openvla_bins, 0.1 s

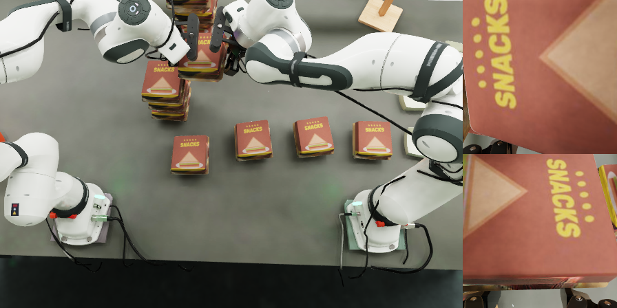R -13 -292 1055, -34 15 93, 15 -97 21, 64. L -159 -332 1073, 16 -4 99, -4 100 5, 34. Camera 1242, 0 -33 -94

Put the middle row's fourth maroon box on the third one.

119 129 128 128 128 128 183 119 129 128 128 128 128 94
